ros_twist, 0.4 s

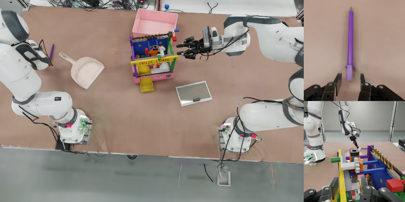R 379 -117 307, -1 96 -29, 100 2 3, 42. L 405 813 37, 43 4 -90, 10 -100 0, 34. Camera -207 10 1090, 32 1 -95, 5 -100 1

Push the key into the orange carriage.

right_twist: {linear: {x: 0.000, y: 0.000, z: 0.000}, angular: {x: 0.00, y: 0.00, z: 0.00}}
right_gripper: {position: 0.042}
left_twist: {linear: {x: 0.009, y: 0.001, z: -0.015}, angular: {x: 0.00, y: 0.00, z: 0.00}}
left_gripper: {position: 0.034}
